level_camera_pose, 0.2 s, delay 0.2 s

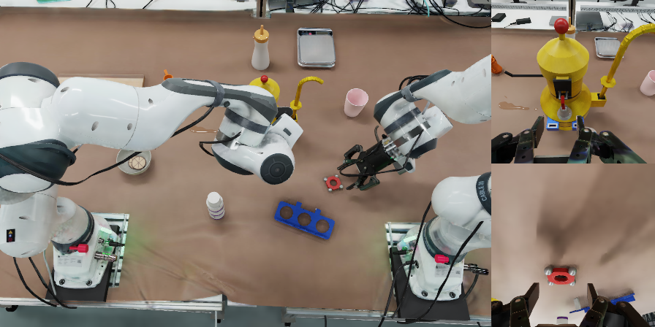R 315 1114 488, -61 77 -18, 30 1 -95, 67. L 51 932 564, -3 70 71, 100 1 4, 46. Camera 1158, -1 90 44, 100 1 0
R579779372439577482530501405067 L513733391497570571600501504046

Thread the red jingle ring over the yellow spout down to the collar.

R573784372436574480530500405067
